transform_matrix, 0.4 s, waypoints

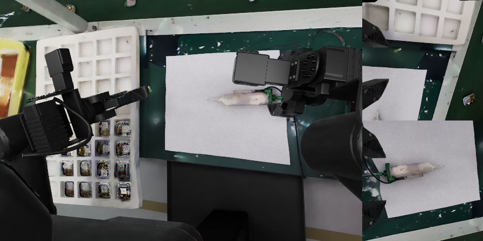R 274 -195 106, 10 33 -94, 99 -14 6, 73. L 267 132 101, 37 -23 -90, 10 -95 28, 57. Camera 154 -194 717, 7 32 -95, 2 -95 -32
right matrix: 0.116 0.988 0.102 0.274 0.932 -0.144 0.333 -0.195 0.343 0.057 -0.938 0.106; gripper: 0.073
left matrix: 0.923 0.100 0.372 0.267 0.195 -0.954 -0.226 0.132 0.332 0.281 -0.900 0.101; gripper: 0.057

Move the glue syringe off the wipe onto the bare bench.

right matrix: 0.016 1.000 0.024 0.262 0.959 -0.022 0.281 -0.164 0.282 0.019 -0.959 0.092; gripper: 0.071
left matrix: 0.974 0.047 0.220 0.251 0.096 -0.971 -0.217 0.112 0.204 0.233 -0.951 0.093; gripper: 0.051
